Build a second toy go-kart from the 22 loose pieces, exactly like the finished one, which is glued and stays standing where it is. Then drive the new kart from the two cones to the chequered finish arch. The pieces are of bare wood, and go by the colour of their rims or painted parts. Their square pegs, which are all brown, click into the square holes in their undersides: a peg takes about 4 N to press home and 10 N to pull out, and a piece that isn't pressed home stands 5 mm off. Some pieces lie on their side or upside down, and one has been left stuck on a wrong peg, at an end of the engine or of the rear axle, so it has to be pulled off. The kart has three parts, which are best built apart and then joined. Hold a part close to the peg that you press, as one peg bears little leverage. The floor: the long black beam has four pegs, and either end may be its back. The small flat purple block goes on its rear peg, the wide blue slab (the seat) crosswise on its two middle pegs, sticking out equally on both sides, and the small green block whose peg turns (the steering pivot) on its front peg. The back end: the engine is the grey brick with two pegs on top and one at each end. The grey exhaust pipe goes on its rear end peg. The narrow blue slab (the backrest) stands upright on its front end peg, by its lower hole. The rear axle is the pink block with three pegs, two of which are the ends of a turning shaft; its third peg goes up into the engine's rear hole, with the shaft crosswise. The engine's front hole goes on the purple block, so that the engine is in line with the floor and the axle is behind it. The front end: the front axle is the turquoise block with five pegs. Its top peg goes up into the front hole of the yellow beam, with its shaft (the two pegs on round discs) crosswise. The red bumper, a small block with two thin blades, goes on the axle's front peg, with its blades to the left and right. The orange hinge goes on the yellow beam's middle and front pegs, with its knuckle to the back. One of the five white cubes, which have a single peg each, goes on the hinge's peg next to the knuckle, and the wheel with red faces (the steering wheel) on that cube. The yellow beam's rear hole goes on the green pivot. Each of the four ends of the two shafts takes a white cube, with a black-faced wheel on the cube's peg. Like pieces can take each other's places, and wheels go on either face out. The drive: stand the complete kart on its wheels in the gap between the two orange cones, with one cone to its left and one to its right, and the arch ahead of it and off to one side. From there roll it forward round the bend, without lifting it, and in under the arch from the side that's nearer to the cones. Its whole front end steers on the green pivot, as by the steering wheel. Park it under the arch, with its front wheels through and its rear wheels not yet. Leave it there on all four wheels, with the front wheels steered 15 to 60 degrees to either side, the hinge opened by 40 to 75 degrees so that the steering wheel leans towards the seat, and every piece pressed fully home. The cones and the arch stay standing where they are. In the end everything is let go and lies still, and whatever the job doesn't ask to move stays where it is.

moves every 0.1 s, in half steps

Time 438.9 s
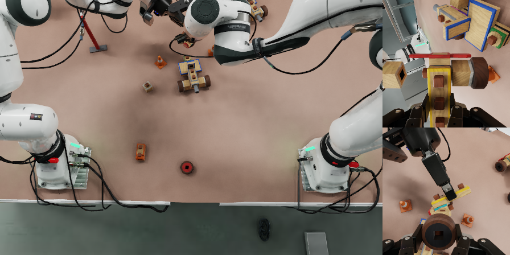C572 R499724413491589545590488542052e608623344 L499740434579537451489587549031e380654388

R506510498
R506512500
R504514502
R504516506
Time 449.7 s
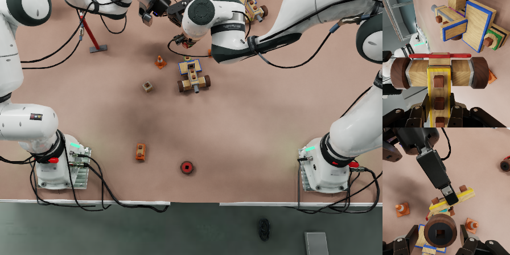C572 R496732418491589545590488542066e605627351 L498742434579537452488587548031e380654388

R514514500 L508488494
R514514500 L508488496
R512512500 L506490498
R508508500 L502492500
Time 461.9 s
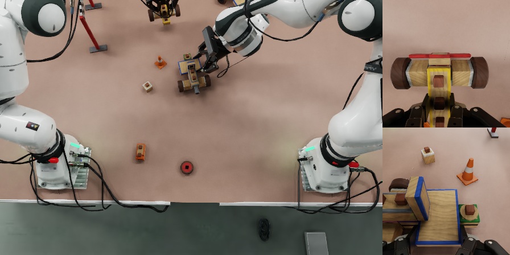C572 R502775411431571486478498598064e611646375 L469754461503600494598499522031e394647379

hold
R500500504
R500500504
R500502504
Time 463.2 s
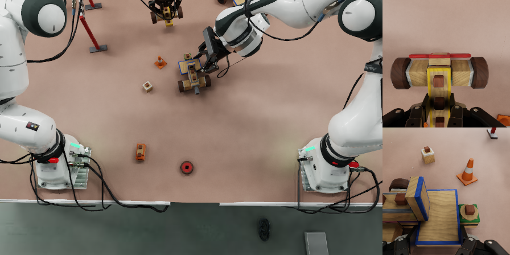C572 R502775411431571487478496597064e611645375 L473754458504600494597498522031e395646378

L549486423
L547482419
L543480419506500502490
L539480423506500502490
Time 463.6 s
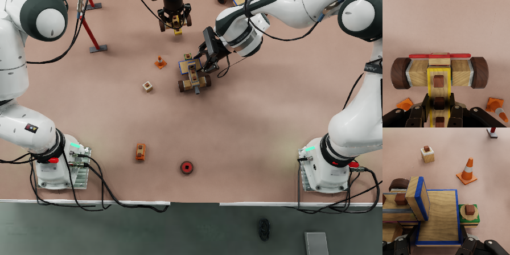C572 R502775411431571487478496598064e611645375 L483753446504600494597497522031e398643374

L537482423506498502490
L533484427506498504490
L523486446
L517498456
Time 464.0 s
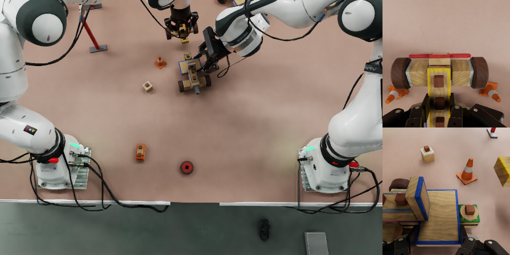C572 R502775411431571487478496597064e611645375 L490752436504600496597497523031e400640370

L513506466
L508510476
L502516486
L498520496
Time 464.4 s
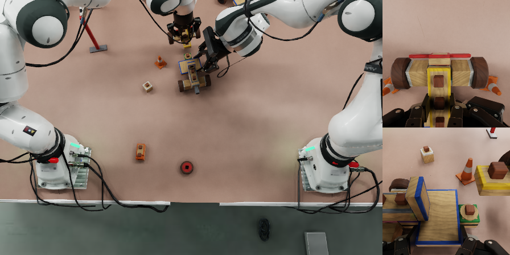C572 R502775411431571488478496598064e611645375 L492754431504600496597497523031e401639368

L496520502
L496522504
L498522506
L498524508
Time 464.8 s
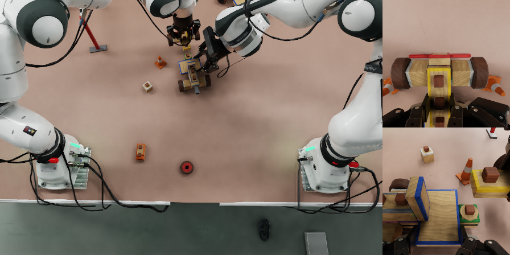C572 R502775411431571488478496598064e611645375 L491756431503600496597498523031e401639369

L500526508
L502526510
L502520510
L502516510
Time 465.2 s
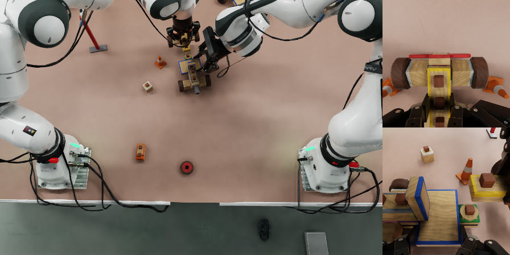C572 R502775411431571488478496598064e611645375 L491758431503600496597498523031e401640369

L502510510
L504508510
L504508508
L504508508
L504506508
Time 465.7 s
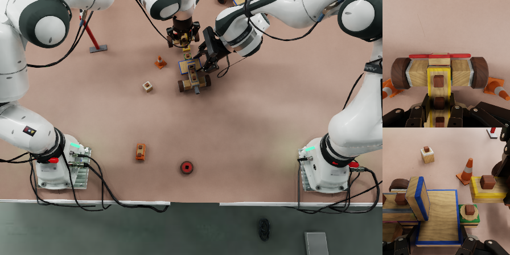C572 R502775411431571487478496597064e611645375 L491759431503600497597498523031e401640369

L504504506
L504502506
L504500506
L504500506
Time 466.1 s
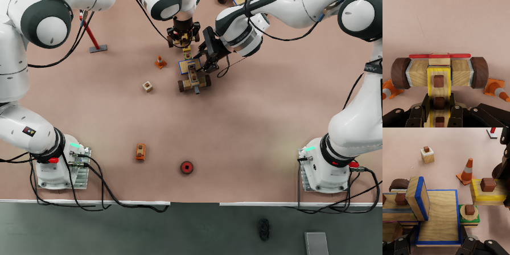C572 R502775411431571487478496597064e611645375 L491760431503600498597498523031e402641369

L502500504
hold
hold
hold
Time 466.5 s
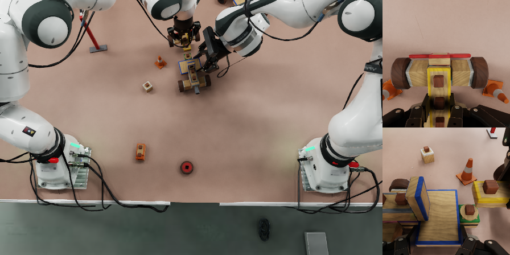C572 R502775411431571487478496598064e611645375 L491760432503600498597498523031e402641370

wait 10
L504504486506502498490
L507508472510502498490
L506516474508502498490
L500520476506500498490
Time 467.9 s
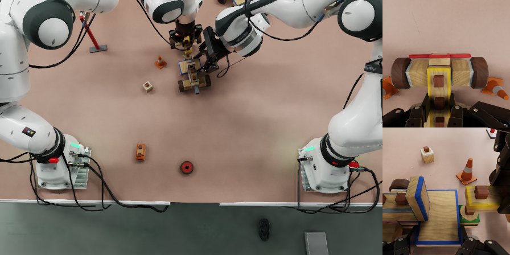C572 R502775411431571487478496598064e611645375 L493762430503600500598498522031e403641369

L492520488
L490520498
L492516500
L494516500
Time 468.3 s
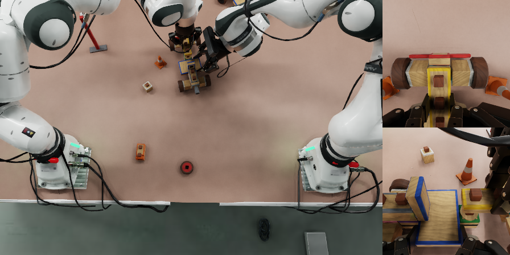C572 R502775411431571487478496598064e611645375 L492764429502600500598498522031e404641369

L498514498
L500514496
L500512496
L500512498
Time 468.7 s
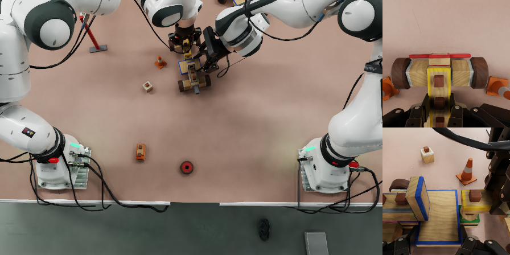C572 R502775411431571487478496598064e611645375 L492764429502600500598498522031e404642369

L500510498
L500510498
L500510498
L500510498
L498510498
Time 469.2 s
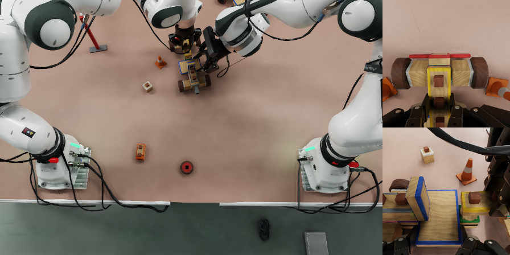C572 R502775411431571487478496598064e611645375 L492765429503600501597497522031e404642369

L498508498
L498504498
hold
hold
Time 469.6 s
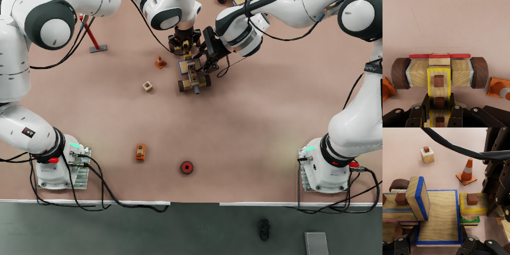C572 R502775411431571487478496598064e611645375 L492767429503600501597496522031e404642369

L500498500
L500500500
hold
hold
L500502500
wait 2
L500502502
L500504500
hold
L500504500
L502504500
L502504500
L502504502
L502504502
L500504502
L500504502
L500506502
L500506500
L500508500
L500508500
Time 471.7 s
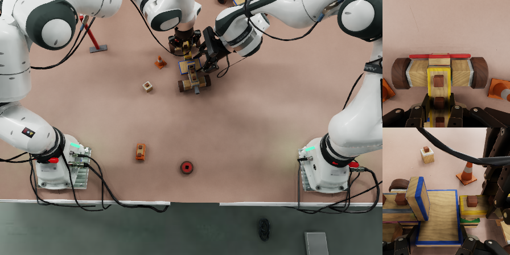C572 R502775411431571487478496598064e611645375 L492768429504600502597496522031e404642369

L500504500
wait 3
R500498500 L500504500
L500506500
R500498502 L498510498
R498496502 L498514498
L498516498
R498496502 L498518498
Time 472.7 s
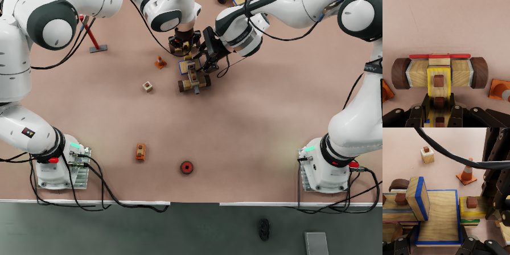C572 R502775411431571487478496598064e611645375 L492769429504600502597496522031e404643370

R498496502 L496518498
R498496502 L496520498
R498494502 L496520498
R498494502 L496520496
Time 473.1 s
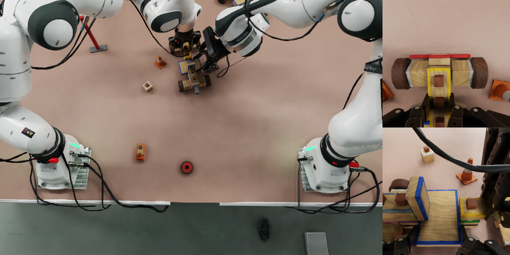C572 R502775411431571487478497598064e611646375 L492770429504600502597496522031e404643370

R498494502 L496518496
R500496502 L496514496
R500496502 L496514496
R500496502 L496514496
R500496502 L496514496
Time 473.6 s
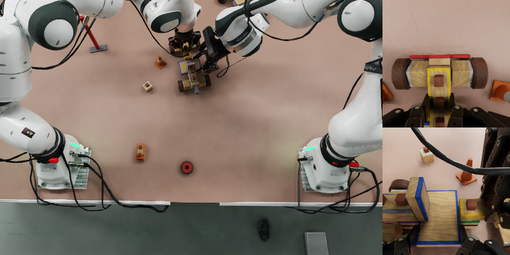C572 R502775411431571487478497598064e611646375 L492770429504600502597496522031e405643370

R500496502 L496512496
R500496502 L496512496
R500496502 L496512496
R500498500 L498508496
R502502500 L498504496
R504506498 L500502498
R506510496 L500498498
R508512496 L500496498
R508514496 L502494500
R508514496 L502494500
R510516494 L502494500
R508516494 L502494500
R508516494 L502494500
R508516494 L502494500
R508516494 L502494500
R508516494 L502494500
R508514494 L502494500
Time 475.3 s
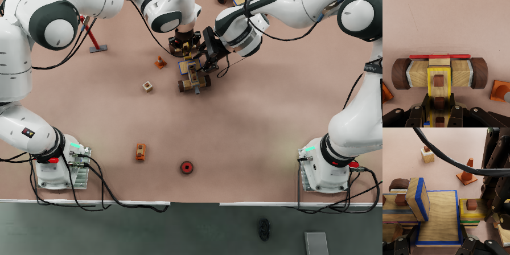C572 R502775411431571487478496597064e611646375 L492770429503600502597496522031e405643370

R508514494 L502494500
R508514494 L502494500
R508514494 L500494500
R508512496 L500494502
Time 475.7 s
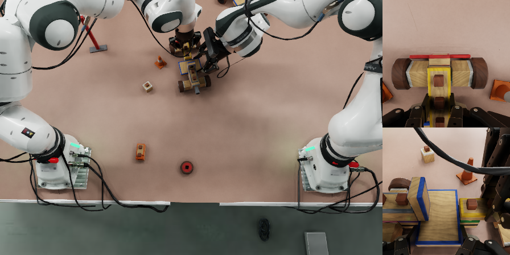C572 R502776411430571488478496597064e611646376 L492770429503600502597497522031e405644370

R508510496 L500494502
R506510496 L500492502
R506508496 L500492502
R506510496 L500492502
R504504498 L500494502
R502498500 L500496502
R500494500 L500498500
R498494500
R498494500 L498500500
R498496500496500498490 L498502500498500498490
R498496500 L498504502496500498490
R498498502494500498490 L498506502494500498490
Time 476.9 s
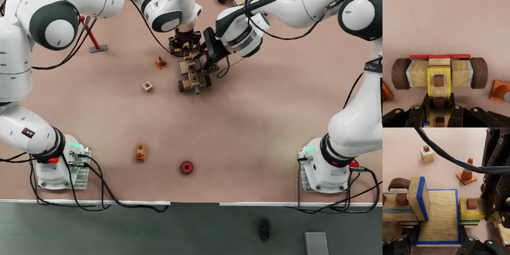C572 R502775411430571488478496598064e611646376 L492770429503600501597497523031e405644370

R500498500492500498490 L500508500494502498490
R500500500492500496490 L500510500494502498490
R500500498494500496490 L500510498494504498490
R500500498496498496490 L500508498494504498490
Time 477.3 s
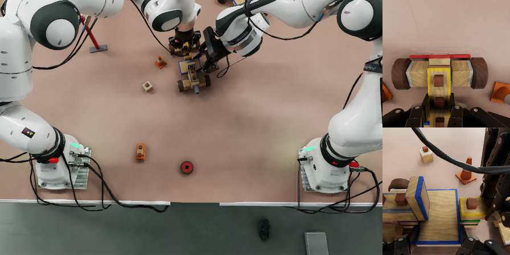C572 R502776411430570487479498598064e611646376 L492771429503600500597497524031e405644371

L500506498496504498490
L500504498
L502504498
R502496498
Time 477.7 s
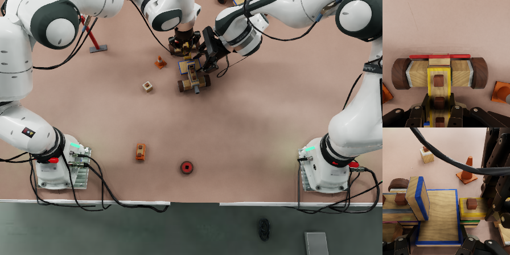C572 R502776411431571485478499598064e610646375 L492771429503600499597497523031e405645371

R502496498
hold
hold
hold
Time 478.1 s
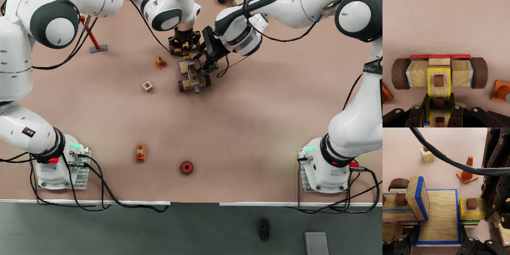C572 R502776411432571485478499598064e610646375 L492771429504600498597497522031e404645372

hold
L502502498500500500514
L502502498500500500514
L502502500500500500514
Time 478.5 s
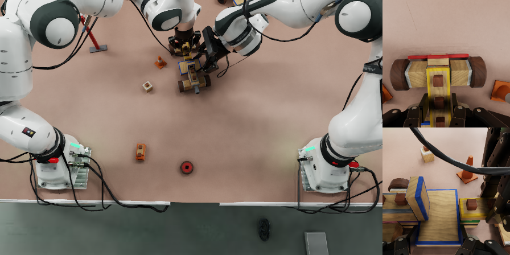C572 R502776411432571485478500598064e610646375 L492771429504600498597496522041e404645372

L500502498500500500508
R498494502 L496506498
R498494502 L496508496
R498496502 L496508496
R498496502 L496506496
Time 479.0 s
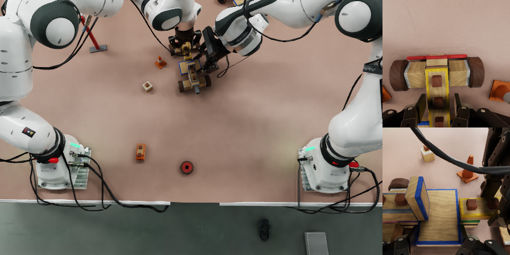C572 R502776411432571485478500598064e610646375 L492771429504600498597496522045e404645372

R498496502 L496504498
R498496502
R498496502
R500496502
R500496500
R498496500 L496480500
R498496500 L496460500
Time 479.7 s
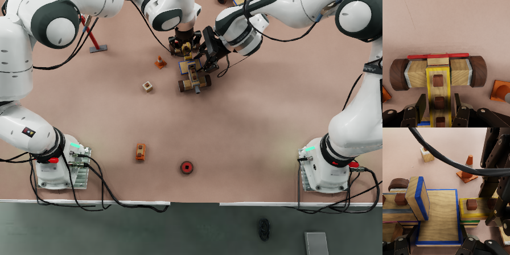C572 R502776411432572485478499598064e610646375 L492771429504600498597496522045e404645371

R496496498 L492428494
R498498498 L488400488
L471390447506504502523
L452396405508506502523
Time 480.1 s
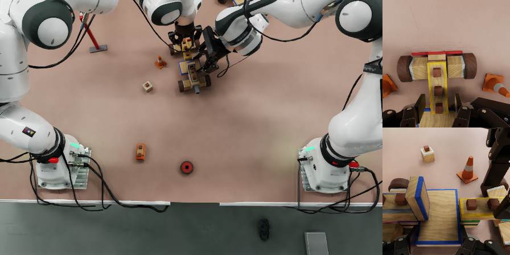C572 R502776411432571485478499598064e610646375 L493761427505600498598496522053e402639367

L431416357510508504521
L417432327512508504508
L411448316516508502500
L405460316518506502500
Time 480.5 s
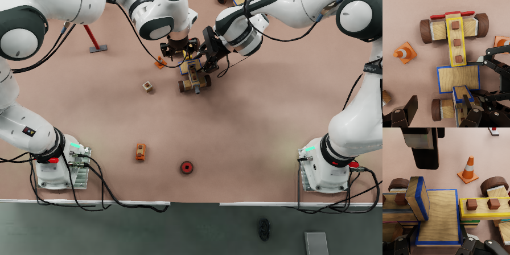C572 R502776411432571485478500598064e610646375 L486752403503600500599497514068e395625352

L401468320520504502500
L403474324520504502500
L407476328522504502500
L409478330522504500500
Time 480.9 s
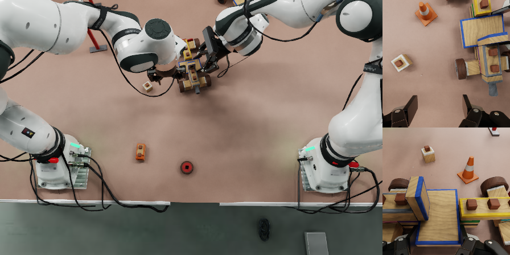C572 R502776411432571485478499597064e610646375 L475751375501600506600498509068e387616331

L411482334522504500500
L413484338522504498500
L415488344524504498500
L419492347524504498500
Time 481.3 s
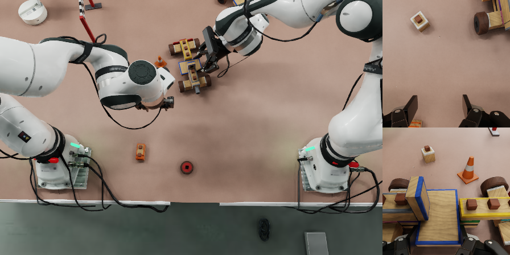C572 R502776411432571485478499597064e610646375 L464752347499599511600500503068e376613311

L421498349524504496500
L423504351524506496500
L430510365522506496500
L434514377522504496500
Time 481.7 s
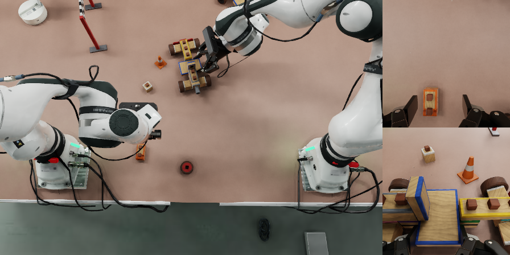C572 R502776411432571485478499597064e610646375 L453755321499598518600501498068e364614297

L446520401518502496500
L457524419516500496500
L471534457512498496500
L484542482508498496500
